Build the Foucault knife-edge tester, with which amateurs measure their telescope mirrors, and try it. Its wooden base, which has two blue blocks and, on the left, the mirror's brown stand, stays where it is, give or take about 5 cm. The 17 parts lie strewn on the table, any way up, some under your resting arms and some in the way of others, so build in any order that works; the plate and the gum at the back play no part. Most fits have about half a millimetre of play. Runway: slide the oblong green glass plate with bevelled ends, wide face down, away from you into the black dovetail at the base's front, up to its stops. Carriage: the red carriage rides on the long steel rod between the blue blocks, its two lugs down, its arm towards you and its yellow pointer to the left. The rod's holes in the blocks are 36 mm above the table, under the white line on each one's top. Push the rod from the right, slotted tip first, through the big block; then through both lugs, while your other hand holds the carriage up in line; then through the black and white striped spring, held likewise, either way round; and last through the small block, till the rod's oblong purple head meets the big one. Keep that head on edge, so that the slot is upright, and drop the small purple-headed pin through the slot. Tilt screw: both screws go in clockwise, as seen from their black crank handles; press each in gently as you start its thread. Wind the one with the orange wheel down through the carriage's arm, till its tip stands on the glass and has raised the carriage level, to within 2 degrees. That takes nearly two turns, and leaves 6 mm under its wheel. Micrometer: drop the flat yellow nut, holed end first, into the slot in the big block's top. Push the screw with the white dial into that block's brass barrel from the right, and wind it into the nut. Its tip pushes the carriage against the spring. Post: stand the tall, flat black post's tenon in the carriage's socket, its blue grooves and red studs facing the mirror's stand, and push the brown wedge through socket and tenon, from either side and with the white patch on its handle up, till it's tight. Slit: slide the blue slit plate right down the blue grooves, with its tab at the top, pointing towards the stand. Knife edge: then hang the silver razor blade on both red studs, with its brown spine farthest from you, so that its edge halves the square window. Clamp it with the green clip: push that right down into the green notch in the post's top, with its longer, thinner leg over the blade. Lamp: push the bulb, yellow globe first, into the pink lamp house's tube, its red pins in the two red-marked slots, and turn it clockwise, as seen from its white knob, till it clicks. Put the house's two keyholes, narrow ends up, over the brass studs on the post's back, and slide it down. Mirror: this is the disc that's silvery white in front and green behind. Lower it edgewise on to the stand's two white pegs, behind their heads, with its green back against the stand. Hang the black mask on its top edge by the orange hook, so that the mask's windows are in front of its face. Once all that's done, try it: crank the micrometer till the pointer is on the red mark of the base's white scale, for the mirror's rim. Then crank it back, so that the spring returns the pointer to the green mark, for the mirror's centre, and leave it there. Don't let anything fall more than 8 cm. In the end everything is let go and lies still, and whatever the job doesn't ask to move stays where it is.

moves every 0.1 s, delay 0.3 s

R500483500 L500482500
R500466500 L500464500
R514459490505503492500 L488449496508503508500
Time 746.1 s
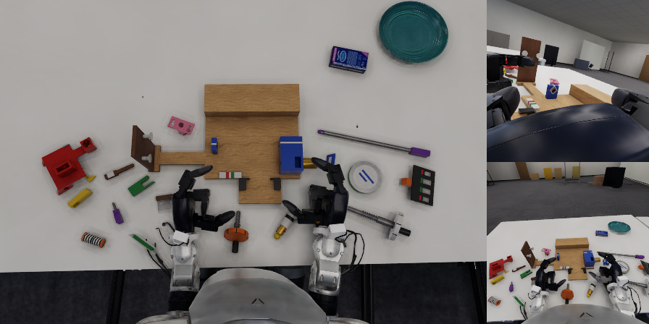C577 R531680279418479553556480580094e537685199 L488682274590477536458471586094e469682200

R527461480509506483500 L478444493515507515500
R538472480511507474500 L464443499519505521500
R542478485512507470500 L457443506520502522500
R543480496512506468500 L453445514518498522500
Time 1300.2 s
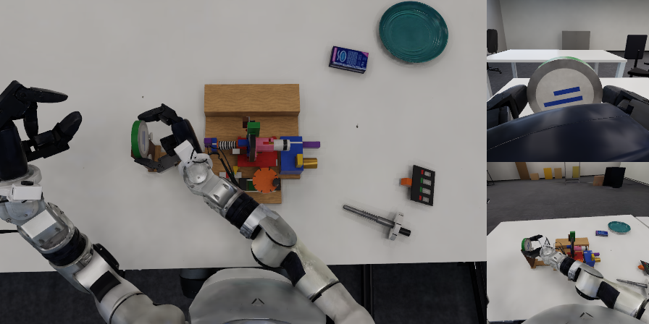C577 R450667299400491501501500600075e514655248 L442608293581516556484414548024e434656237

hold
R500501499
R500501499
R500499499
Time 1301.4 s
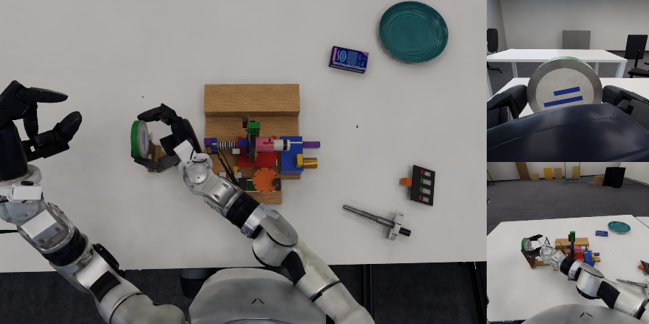C577 R450666299400492501501499600075e515655249 L442608293581516556484414548024e434656237

R501503498
R501505499
R501506500
R501505501e499500499 Le500500500
R501506501
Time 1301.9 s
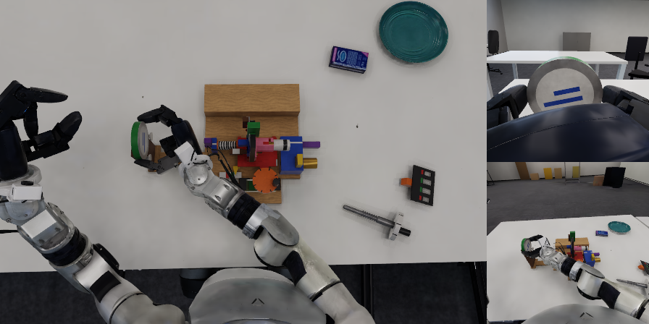C577 R450666299400490501501499600075e515656249 L442608293581516556484414548024e434656237

R501507500
R501506500e499499500 Le500500500
R501507501
R501508501
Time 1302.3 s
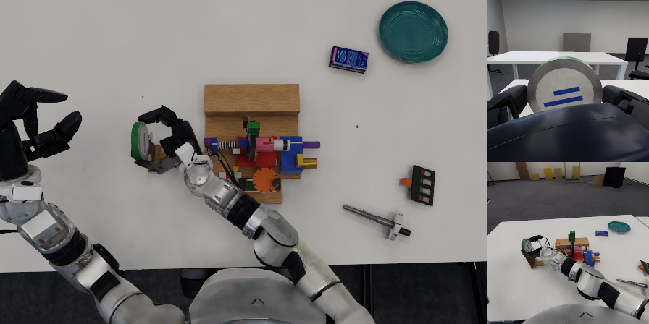C577 R450667299401490500501499600075e515656248 L442608293581516556484414548024e434656237

R501507501
R501505501e498499499 Le500500500
R501505501
R501506501
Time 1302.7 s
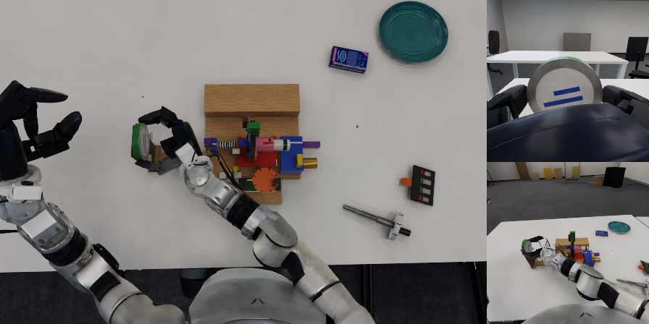C577 R450668298401490500500499600075e515656248 L442608293581516556484414548024e434656237

R501504501e498498499 Le500500500
R501505502
R501504501e498498500 Le500500500
R502505502
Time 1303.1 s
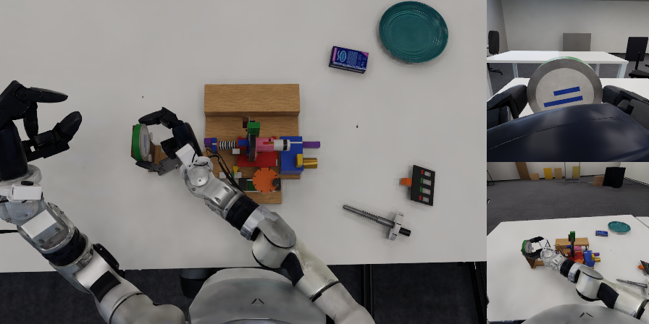C577 R450669298401490501501499600075e514656248 L442608293581516556484414548024e434656237

R500500500500500500490
R500500500
hold
hold
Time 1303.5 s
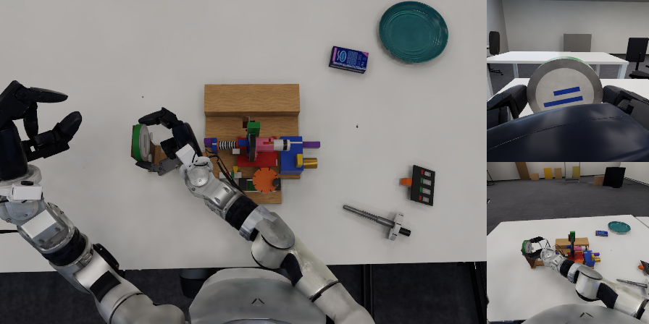C577 R449669298401489500500499600075e514655248 L442608293581516556484414548024e434656237

R500501500500500500519
R500501500500500500519
R500501500500500500512
R504503505500502498509
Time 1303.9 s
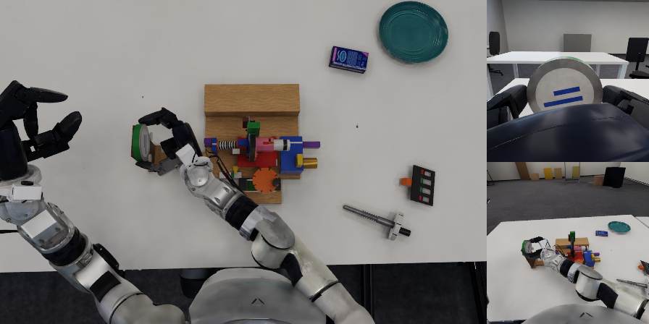C577 R449669298401489500500499600075e514655248 L442608293581516556484414548024e434656237

R505503506500503498507
R504502504500502499506
R502501502500501500505
R501500501500500500505
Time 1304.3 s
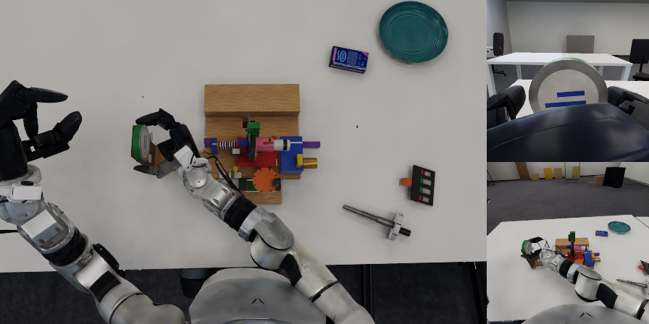C577 R448669297401489498498499600082e513655247 L442608293581516556484414548024e434656237

R500501500500500500505
R500500500500500500505
hold
hold
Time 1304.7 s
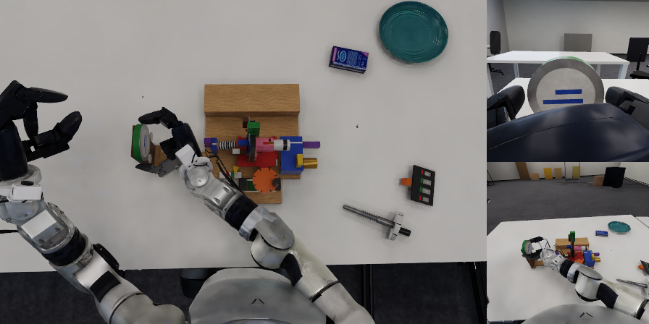C577 R449669298401489499500499600083e513655248 L442608293581516556484414548024e434656237

hold
R511495500
R511495500e522510510 Le500500500
R514491495
R512472496504495506500
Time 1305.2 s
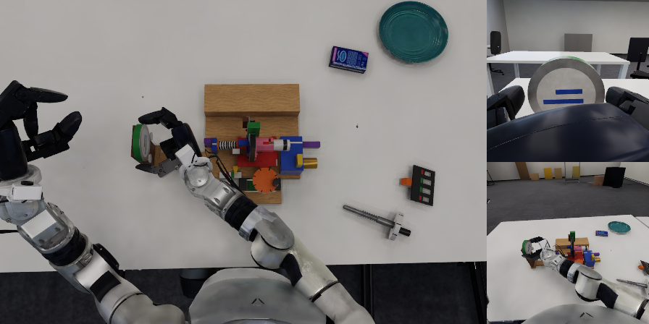C577 R450669298401489500500499600083e515656248 L442608293581516556484414548024e434656237

R519454502508494512500
R516438503512492516500
R517426505515492519500
R521422505518492519508
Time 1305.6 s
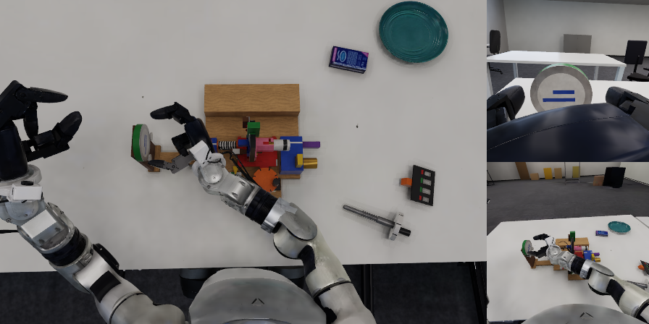C577 R457664300401488498499495600084e525658252 L442608293581516556484414548024e434656237

R526423504520493517508
R532425500523493513507
R537426497525494511506
R546434494529496504505
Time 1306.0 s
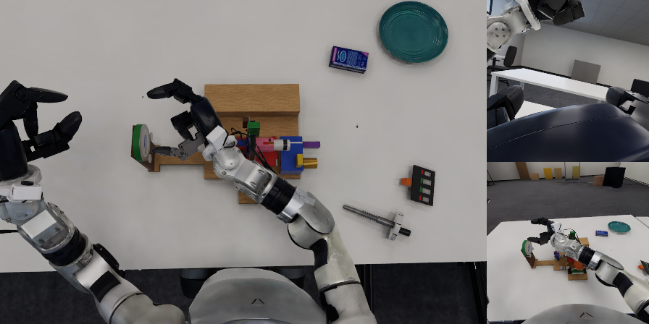C577 R463641301405472484491475597085e532654256 L442608293581516556484414548024e434656237

R552442492533498498505
R560465498531505487505
R560486501527509481505
R561510508519514476505
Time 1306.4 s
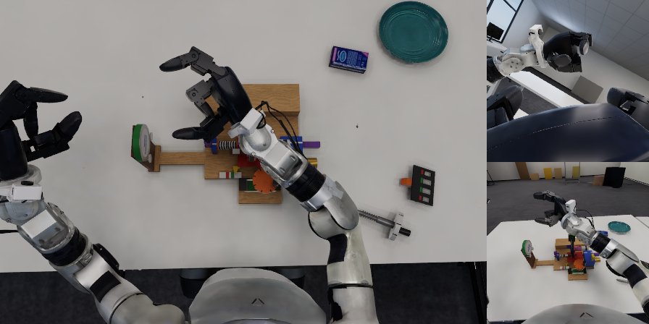C577 R477619301409473469487447584087e541647258 L442608293581516556484414548024e434656237

R557525512512516474505
R555536514504517476500
R554541514500518477500
R554542512497518479500
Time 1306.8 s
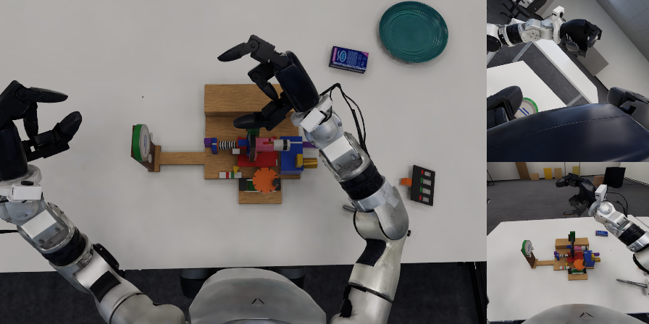C577 R499617302403506477480430568087e558641255 L442608293581516556484414548024e434656237

R554542511496518480500
R555541508494518482500
R557541506493518482500
R558540502492518483500
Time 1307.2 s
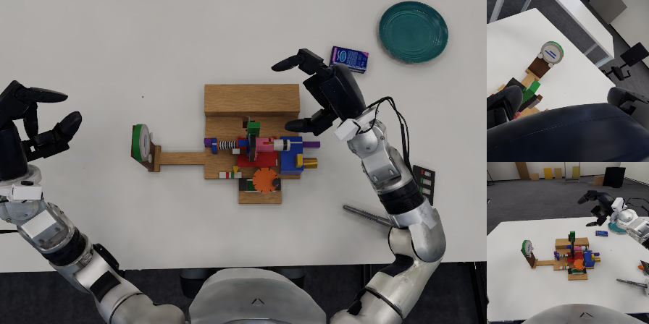C577 R519634306406535497475438575087e571641247 L442608293581516556484414548024e434656237

R559540500492518483500
R559539496491518483500
R561538493491519482500
R562537489490518482500
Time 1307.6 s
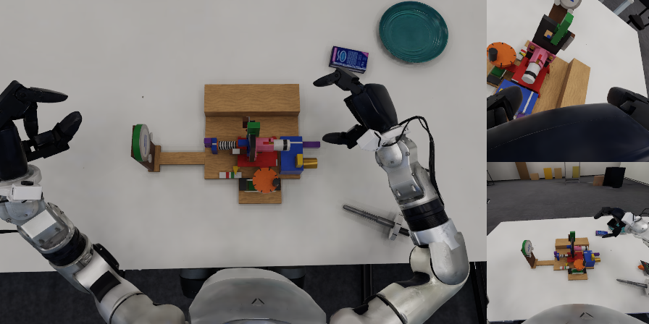C577 R539652307418556510479454586087e578641239 L442608293581516556484414548024e434656237

R562536487490518482500
R562534483490517482500
R564533481490518482500
R566532477489518481500
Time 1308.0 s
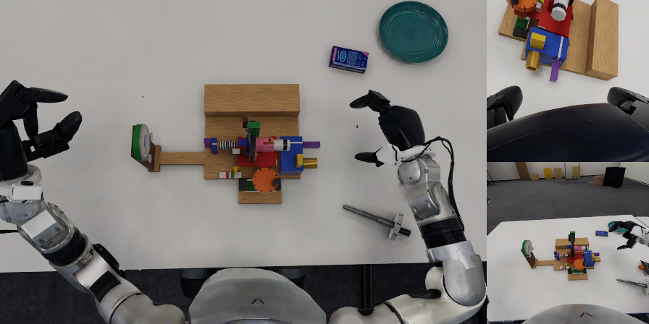C577 R559668302434574514489471595087e582640231 L442608293581516556484414548024e434656237

R566530475489517480500
R562525474490515481500
R557523474492514482500
R547518479494512485500
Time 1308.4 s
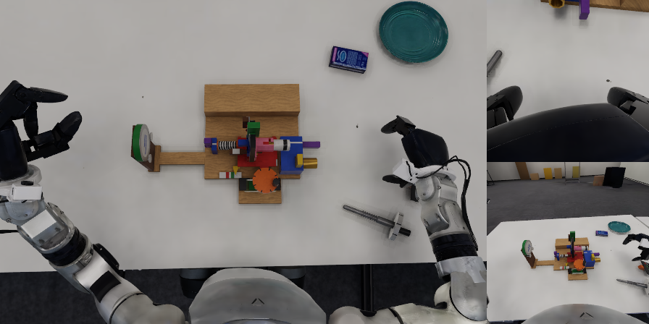C577 R579682293454588511502489599087e584640225 L442608293581516556484414548024e434656237

R539515483496510488500
R529513490498508491500
R520514494499506494500
R514507498501504496500
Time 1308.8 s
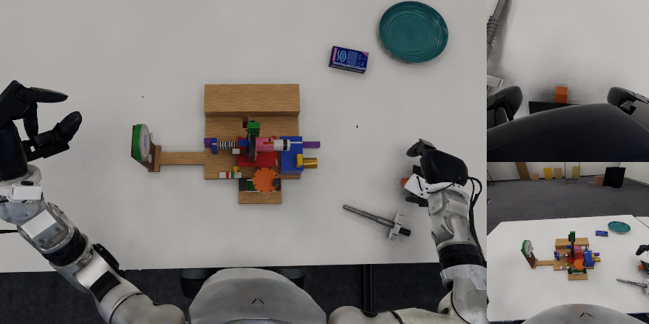C577 R594692284471596504513500599087e585640223 L442608293581516556484414548024e434656237

R513500499501503497500
R511496500502503497500
R510495500501503497500
R509495500501503497500
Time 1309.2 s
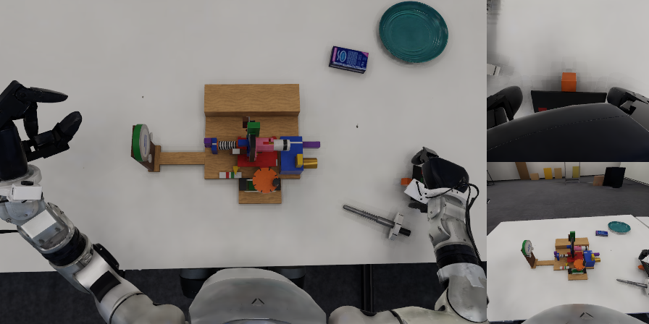C577 R598697281475597502517502599087e585642223 L442608293581516556484414548024e434656237

R509495500501502498500
R508495500502502498500
R506496500
R503498501
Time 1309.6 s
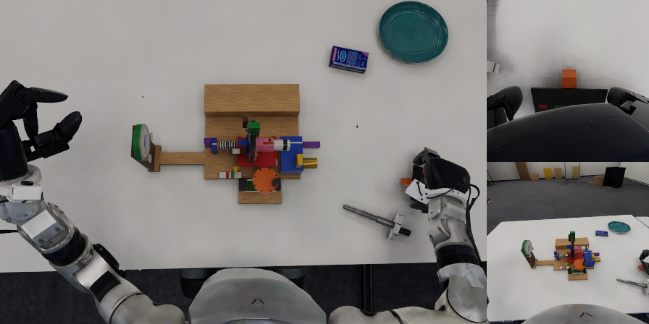C577 R599697281477597502518502598087e585642223 L442608293581516556484414548024e434656237

hold
hold
hold
hold
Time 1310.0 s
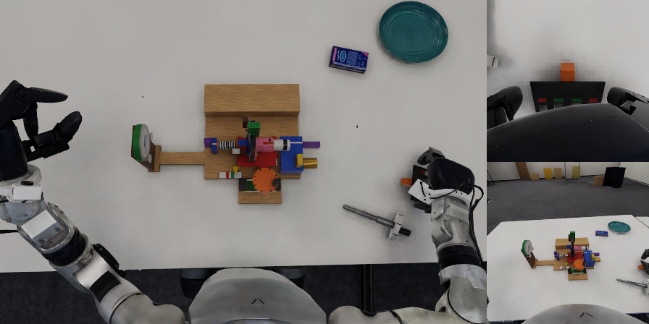C577 R600696281478598504519501598087e585642223 L442608293581516556484414548024e434656237

R500502500
R500505500
R500507501
R499508501
R499508500
R499508500
R499509499
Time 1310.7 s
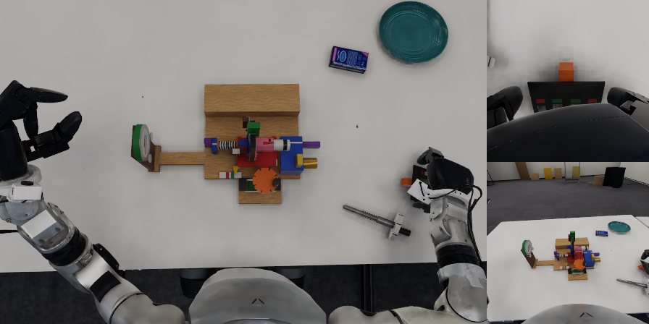C577 R600697281478598504519500598087e585643223 L442608293581516556484414548024e434656237

R499509499
R500506499
R500504499
R500503498
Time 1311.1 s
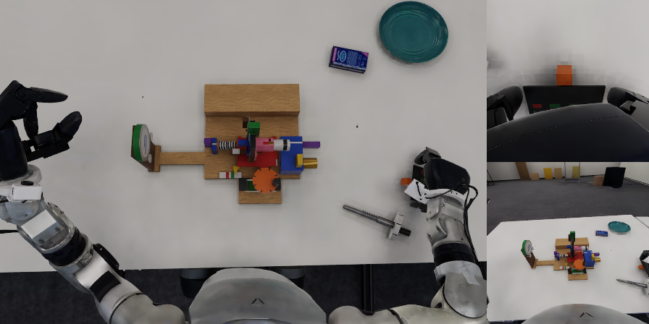C577 R600700282478597505520499598087e584644224 L442608293581516556484414548024e434656237

R499503498
R499503498
R499502499
hold
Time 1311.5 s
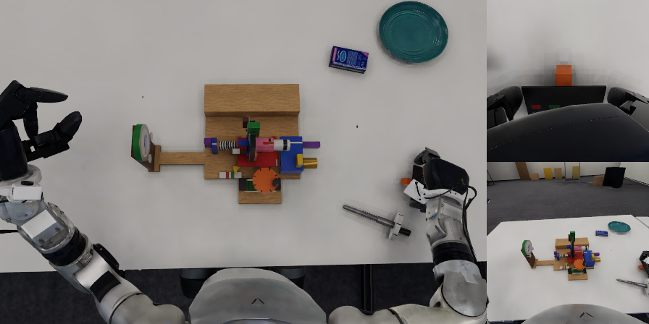C577 R600700282478598505520499598087e584645224 L442608293581516556484414548024e434656237

R500501500500499501478
R500500500500499500478
R500500500500500500485
R500500499499500500490
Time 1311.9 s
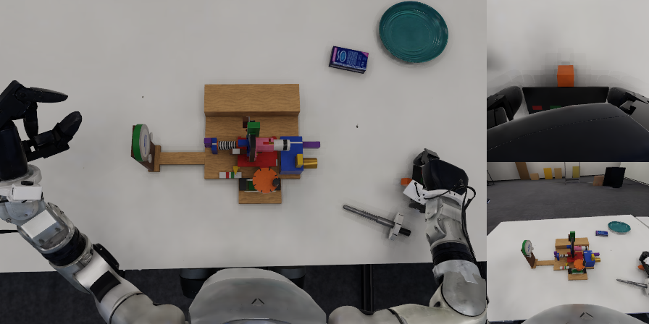C577 R600701282478598504519500598086e584645224 L442608293581516556484414548024e434656237

R500500499500500500490
R500500500500500500490
hold
hold
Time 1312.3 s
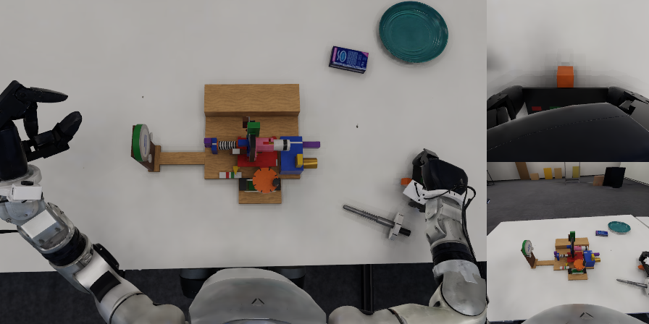C577 R600701282478598504519500598082e584645224 L442608293581516556484414548024e434656237

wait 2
R500489500 L491498493
R499478499 L482497487
R480469502502491504490 L488507488500503504500
R462467504504482507490 L501518493500506508500
R442467505508474511490 L525533500501512513500
R432468504510470512490 L542542504501515515500
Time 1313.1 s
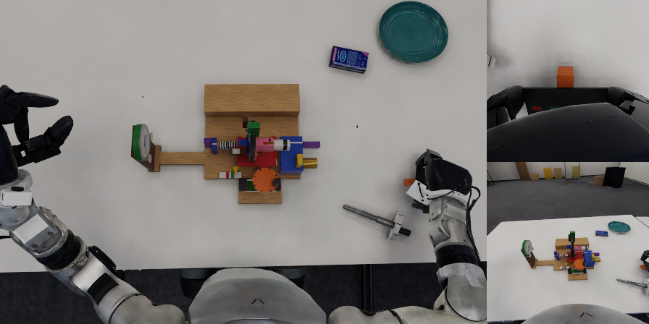C577 R600697281478598503518501598082e585642222 L439607291581517556485413548024e433656236

R426469502513468513490 L554547502503519515506
R425468501516469514490 L558547496504520515506
R426467498518471515490 L558545486506523512506
R426467496519472517490 L558543479507524509505
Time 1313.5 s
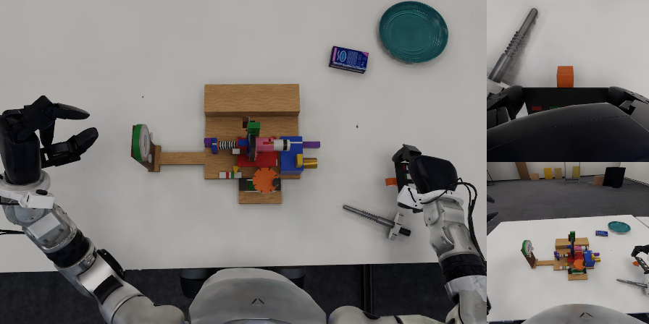C577 R582687281467594501490495599082e585636218 L448619291586526545503412547024e436661234

R426466493520474519490 L555538471508525505505
R426466492521475521490 L552534466509526503500
R427466490522477524490 L543526466508523501500
R430467488522479527490 L536519468507520499500
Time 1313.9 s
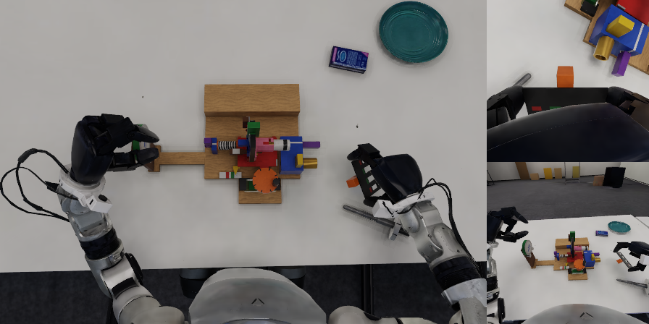C577 R557678280449586505462472588082e585635218 L468635286591534523524411538025e443669233

R434466487522482529490 L529512479504512498500
R436465486522484530490 L526509488503507498500
R439463487522487531490 L516506495
R441463487522490532490 L508503497e500501498
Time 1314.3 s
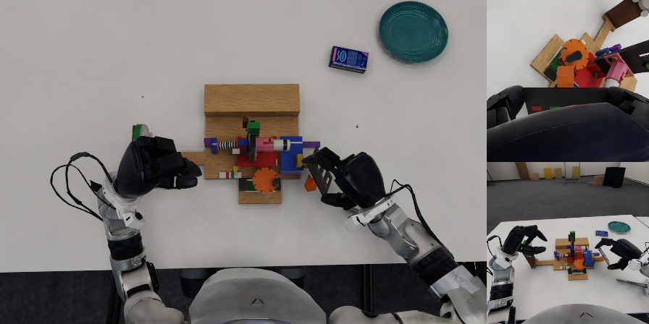C577 R533668278426566508454440566082e585640222 L482644275594534502533408523026e449675230

R446463489520495533490 L503501498e497499498
R450463490519499534490 L502501498
R461469496516507534490 L502501498
R471477502513513533490
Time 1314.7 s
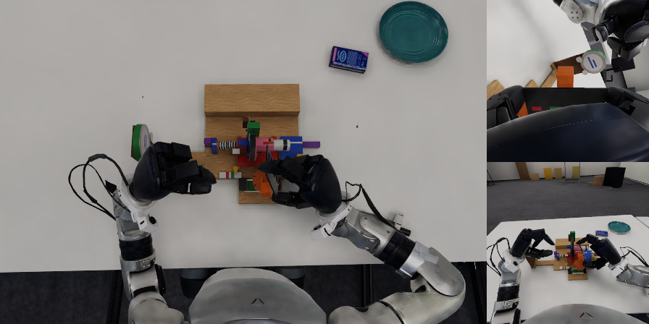C577 R510656274405531508474412541082e579653232 L486646273594533500533408520026e451677229

R489494510507520527490
R501506515502522522490e466533489
R506507511501515512490e482521488
R503498504502507507490
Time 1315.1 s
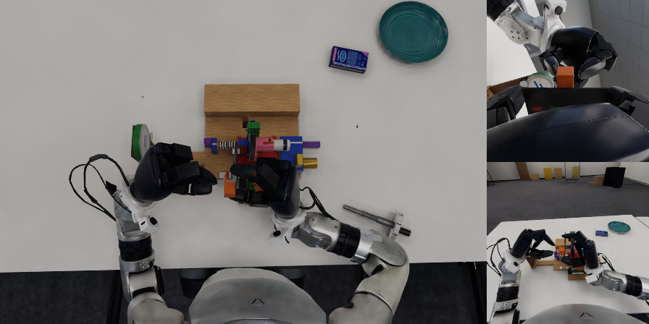C577 R495647274402490518515404525082e564667240 L487646273594533499533408520026e451677229

R502493499503501503490
R500494497502499503490
R499494496502499502490
R499494496502499503490
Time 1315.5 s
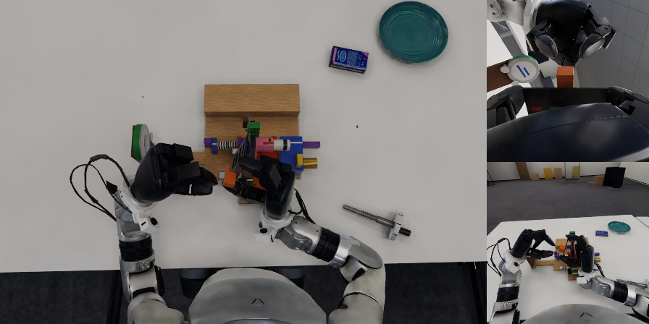C577 R497651278409478535531407520082e557674237 L487646273594533499533408520026e451677229

R499495496
R500497498
R500498498
hold
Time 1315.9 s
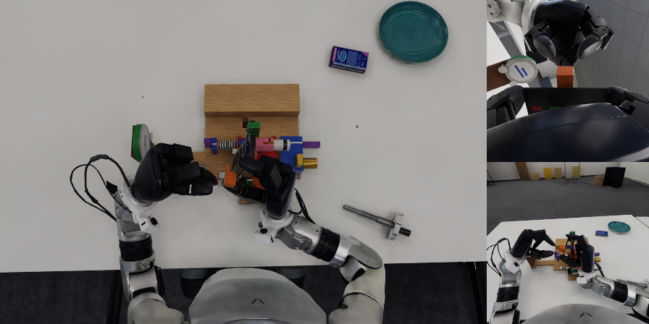C577 R497650277409476535531407519082e557674237 L487646272594533499533408520026e451677229

hold
hold
hold
L503500501
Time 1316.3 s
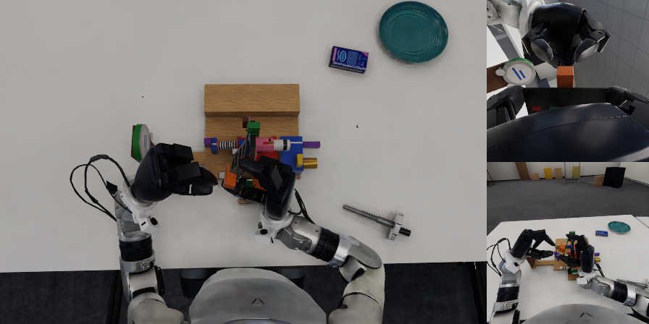C577 R497649277409475534533407519082e557674237 L487646272594533499533408520026e451677229

L506501501
L505501501
L506501502
L507501502
L506500502
